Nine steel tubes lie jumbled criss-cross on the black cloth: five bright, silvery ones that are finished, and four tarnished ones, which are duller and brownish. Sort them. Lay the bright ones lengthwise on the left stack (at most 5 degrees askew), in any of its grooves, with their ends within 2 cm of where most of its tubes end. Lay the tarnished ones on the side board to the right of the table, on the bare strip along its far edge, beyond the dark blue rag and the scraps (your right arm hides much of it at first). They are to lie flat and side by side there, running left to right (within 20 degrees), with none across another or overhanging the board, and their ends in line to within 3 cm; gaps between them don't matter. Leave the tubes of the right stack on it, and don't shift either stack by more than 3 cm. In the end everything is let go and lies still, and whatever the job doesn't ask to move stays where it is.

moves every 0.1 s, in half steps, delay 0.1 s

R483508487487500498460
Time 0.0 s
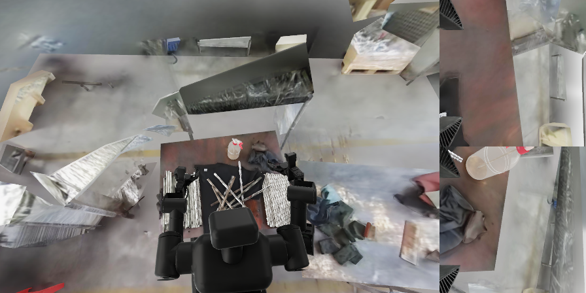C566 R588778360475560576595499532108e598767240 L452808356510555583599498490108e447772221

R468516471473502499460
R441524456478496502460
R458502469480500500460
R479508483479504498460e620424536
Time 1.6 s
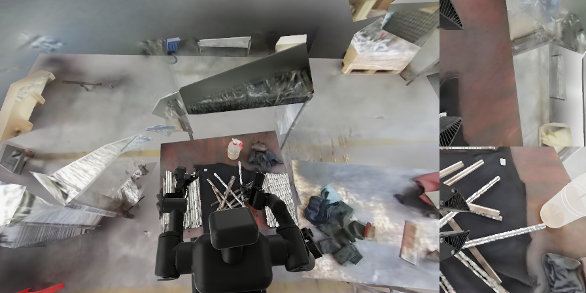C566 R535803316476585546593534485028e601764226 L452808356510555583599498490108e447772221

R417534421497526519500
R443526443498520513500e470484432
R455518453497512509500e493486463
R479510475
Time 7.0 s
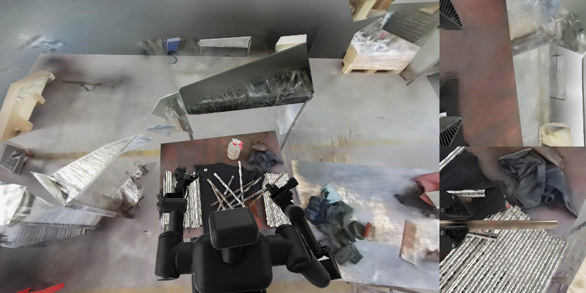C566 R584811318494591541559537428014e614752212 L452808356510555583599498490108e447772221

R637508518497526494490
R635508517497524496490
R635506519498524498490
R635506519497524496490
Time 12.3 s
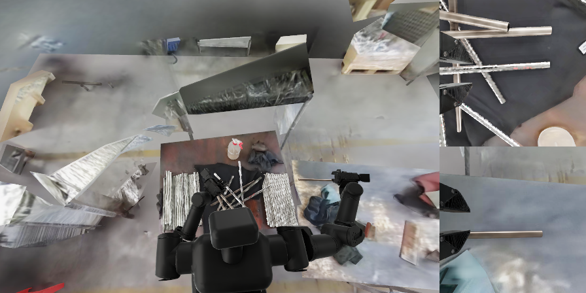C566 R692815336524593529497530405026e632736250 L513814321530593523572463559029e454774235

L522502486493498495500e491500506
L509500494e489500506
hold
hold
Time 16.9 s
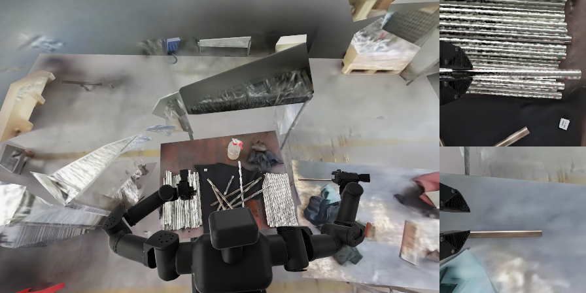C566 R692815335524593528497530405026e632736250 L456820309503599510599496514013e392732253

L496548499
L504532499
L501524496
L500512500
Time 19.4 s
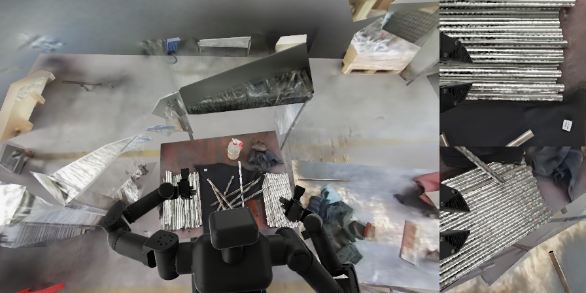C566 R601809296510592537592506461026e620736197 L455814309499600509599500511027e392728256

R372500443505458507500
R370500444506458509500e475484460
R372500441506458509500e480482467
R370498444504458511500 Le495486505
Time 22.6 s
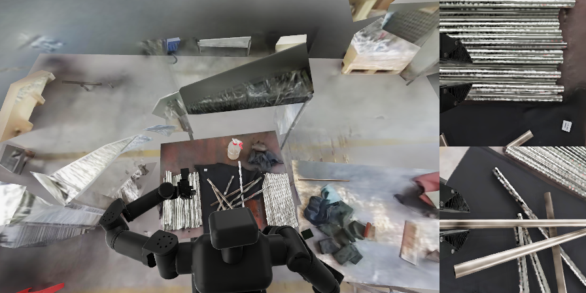C566 R522832265453584529583530548026e614746201 L455814309499600509599500511027e391725258

R496504499500500502473
R498502498500500502473
R500502498500500500481
R501502496498500500486
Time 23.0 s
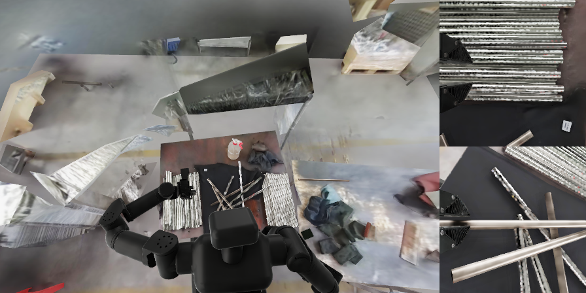C566 R521833265453583529583530548014e613747201 L455814309499600509599500511027e391725258

R501502496498500500486
R502502498500500500486
R502490498
R501478496
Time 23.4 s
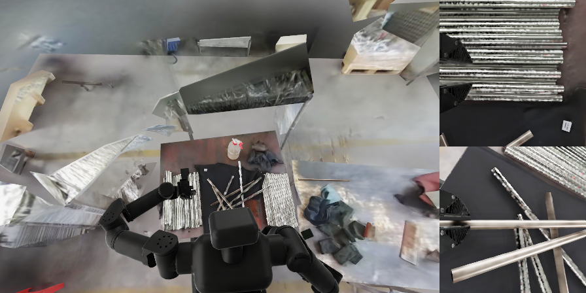C566 R521832265453583529583531547014e613747201 L455814309499600509599500511027e391725258

R502446498493500495490
R502422498486500492490
R496404513489500494490
R500404520491500494490
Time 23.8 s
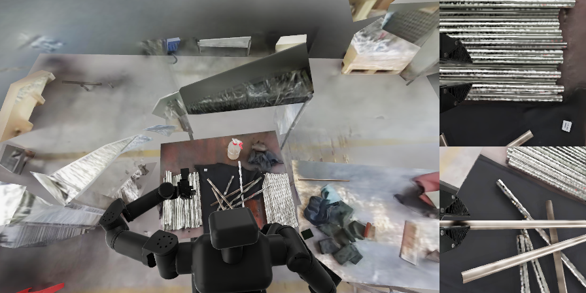C566 R522822262456587521583531546014e609749200 L455814309499600509599500511027e391725258

R500442522
R499478527504506501490
R505500507
hold
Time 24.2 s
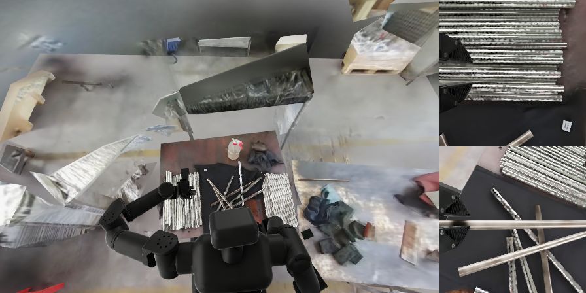C566 R522812265458589519584530544014e597755198 L455814309499600509599500511027e391725258

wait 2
R525498514500510500490
R550498530502520498490
R590500549503536491490
R610500558501544492490e537460479
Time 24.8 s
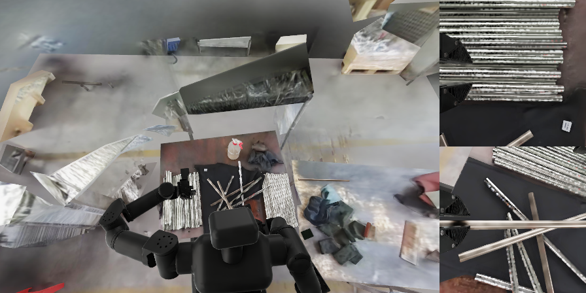C566 R528812269461589524589529535014e599753196 L455814309499600509599500511027e391725258

R623502565500548490490e536466485
R627506563500546488490
R623502565500548490490
R624502567500548490490
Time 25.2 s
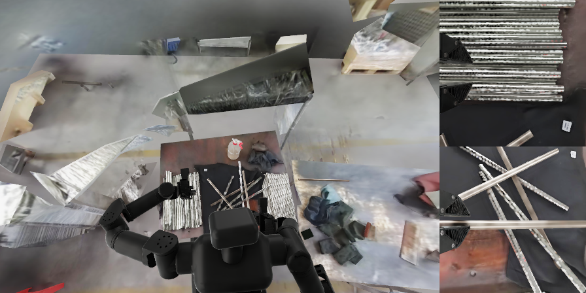C566 R551811282476591535597524504014e602749193 L455814309499600509599500511027e391725258

R624502571500548490490
R620500572501550492490
R620500572501550492490e515520540
R618502572499548492490e523520549
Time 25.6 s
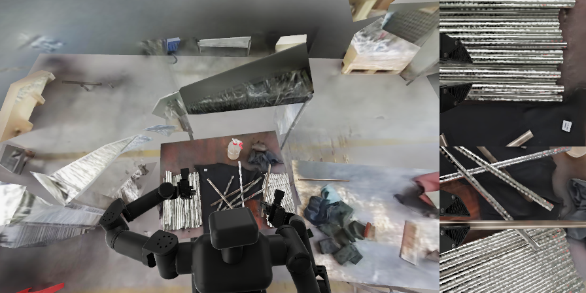C566 R574812295495592539594518470014e600752196 L455814309499600509599500511027e391725258

R620504572497546492490
R619504574499546494490
R619504574499546492490
R616504573497548492490
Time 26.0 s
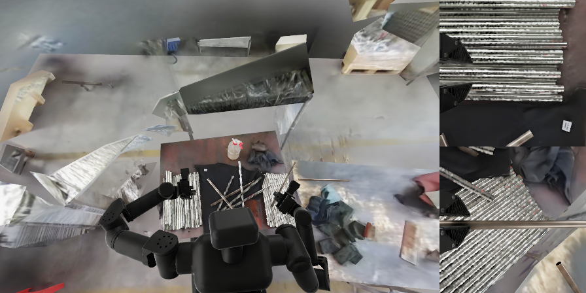C566 R598813308512593535579512440014e603757208 L455814309499600509599500511027e391725258

R615504575497548494490e528516587
R617502577497546496490e532506590
R616504573495544495490
R615502573497546496490
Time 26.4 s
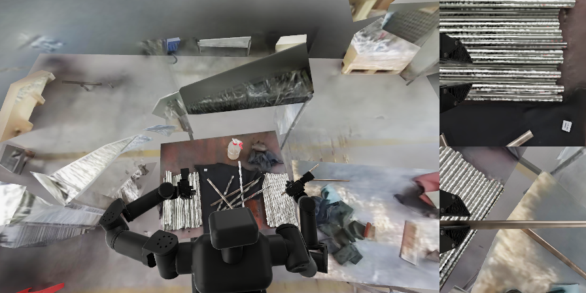C566 R622815321526593524555507417014e607761225 L455814309499600509599500511027e391725258

R613502575497548496490
R615500575495548497490
R613506575496546499490e522470624
R613510575496546499490e519456631
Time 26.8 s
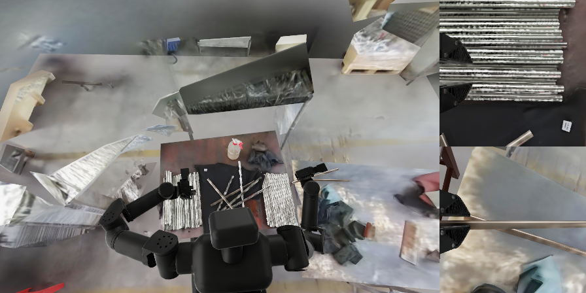C566 R645817335534594510524502403014e608761246 L455814309499600509599500511027e391725258

R585536554495540497490
R550556540498536498490
R518558519496518501490
R502544510
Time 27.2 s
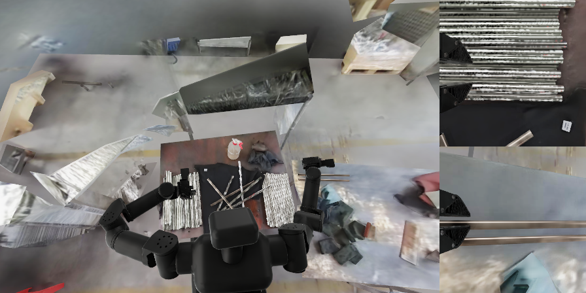C566 R660826344536593498497499400014e609755266 L455814309499600509599500511027e391725258

R501526504
R500520500
R500510502
R498504502
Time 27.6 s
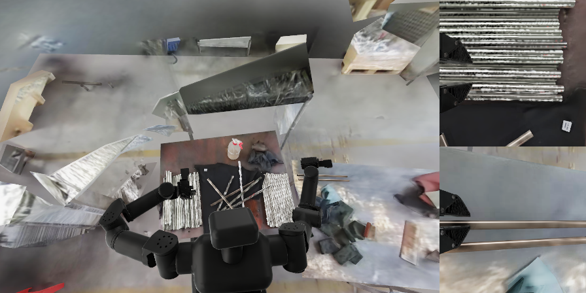C566 R660831345536593498496499400014e607753269 L455814309499600509599500511027e391725258

R498504500
R498504498
R498504498
R498504498
R498504498
R498504498
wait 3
R500502498500500500514
R500502498500500500507
R500502498500500502505
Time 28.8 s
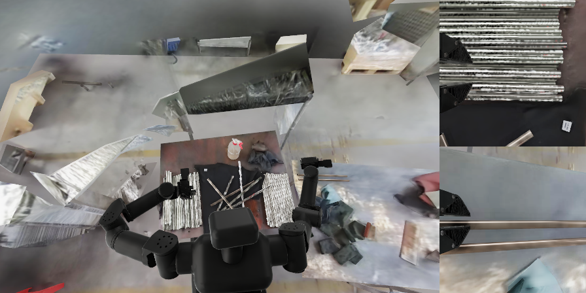C566 R660832345536593498496499400017e607753270 L455814309499600509599500511027e391725258

R504496501
R504496501
R504496501
R506482501
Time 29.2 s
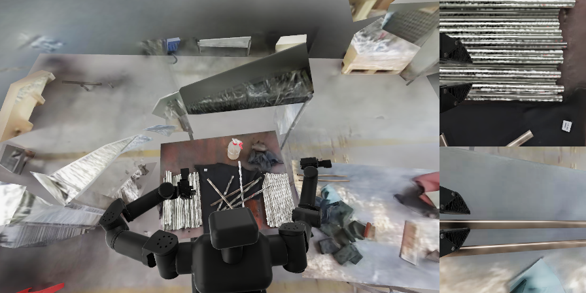C566 R659833345536593498497499400020e607754269 L455814309499600509599500511027e391725258

R506468501
R506440501504494497507
R504422501506488497507
R466424490507470495505
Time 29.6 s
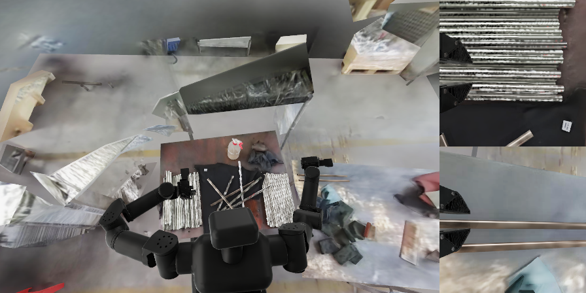C566 R658826345535594500500500400023e608755265 L455814309499600509599500511027e391725258

R427432480511456494500
R396464466509450496500
R389486459509450496500
R383496460510450498500
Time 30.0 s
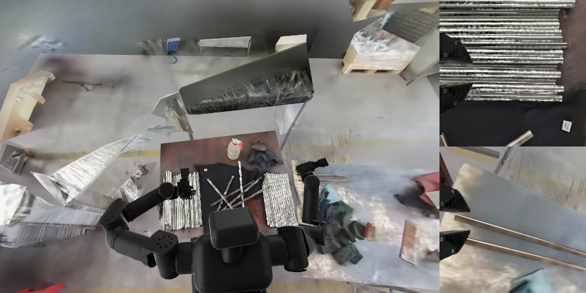C566 R641815341534592517530507405026e610759248 L455814309499600509599500511027e391725258

R384496462508450499500
R384494464508450499500
R380494462508450501500
R377496461506450499500
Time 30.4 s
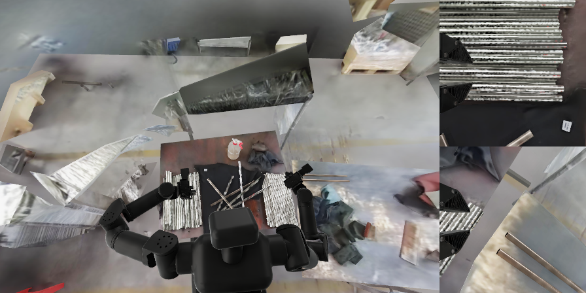C566 R617814334525590535562513423026e610760231 L455814309499600509599500511027e391725258

R380496462506448499500
R378496465506448499500
R382494464504450497500
R376494465504448497500
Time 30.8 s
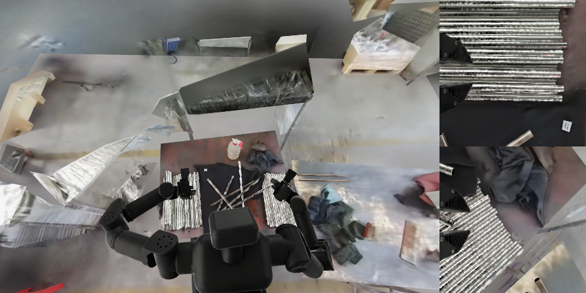C566 R592814327509589545585516450026e611758221 L455814309499600509599500511027e391725258

R379492469506448497500
R378494467504448497500
R376494467504448497500
R377490473505448495500e495512529
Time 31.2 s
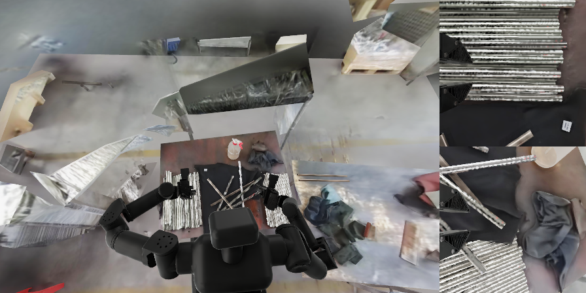C566 R567814319493588547598516485026e613756221 L455814309499600509599500511027e391725258

R375488473507448495500e486518537
R374488476508448497500
R373488474508448497500
R374488478509450496500
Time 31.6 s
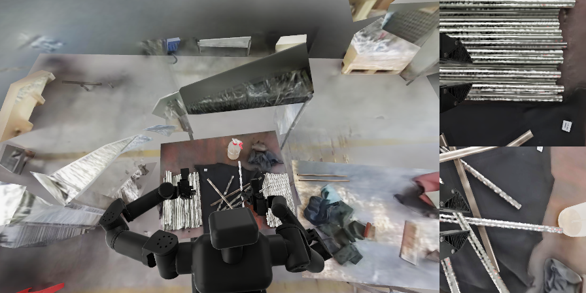C566 R542814312479587544597513522026e610760228 L455814309499600509599500511027e391725258

R372488476509448496500
R389488479509454496500
R406490486509462496500
R433492491506472499500
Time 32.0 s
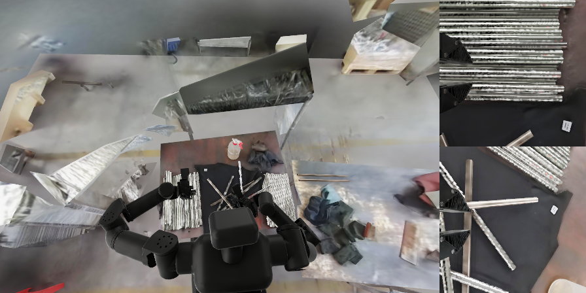C566 R518813306466586539584509553026e604764239 L455814309499600509599500511027e391725258

R453494496504480499500
R483496507506492497500
R495496507e507496517
R503496508e510494512
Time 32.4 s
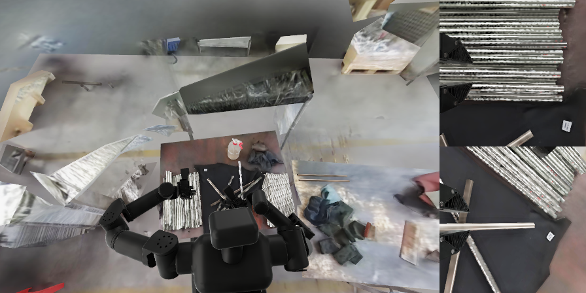C566 R510812303462585537578508563026e600766245 L455814309499600509599500511027e391725258

R508498509
R506498509
R506498509
R506498509
R506498509
R506498509
R505498507
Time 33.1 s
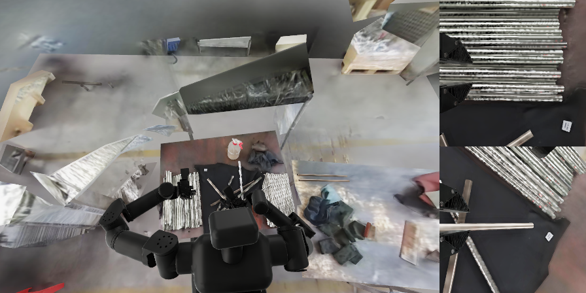C566 R510812304462585537577507563026e601765246 L455814309499600509599500511027e391725258

R505498505
hold
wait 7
R499530496
R499560492
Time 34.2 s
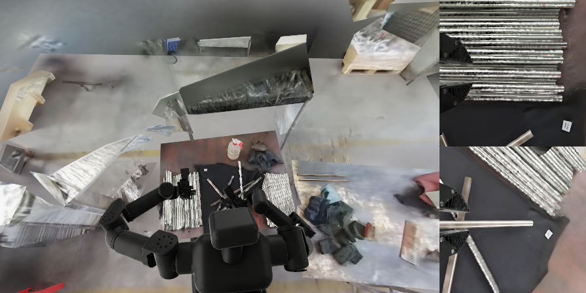C566 R511812305463584538578506562026e601765246 L455814309499600509599500511027e391725258

R500578480
R500568478
R499556482
R497536484
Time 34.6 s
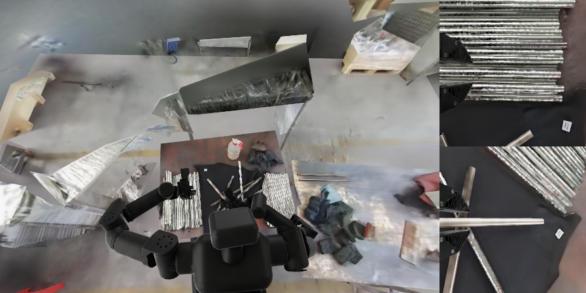C566 R511824305463584539578506562026e604764244 L455814309499600509599500511027e391725258

R500522486
R499510492498500500473
R499508492498500500473
R499504492498500500481
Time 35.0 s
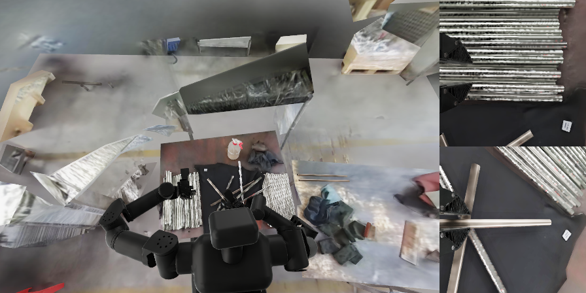C566 R511828304463585538578506562016e604764244 L455814309499600509599500511027e391725258

R499504492498500500486
R499504492498500500486
R499504492498500500486
R497492492
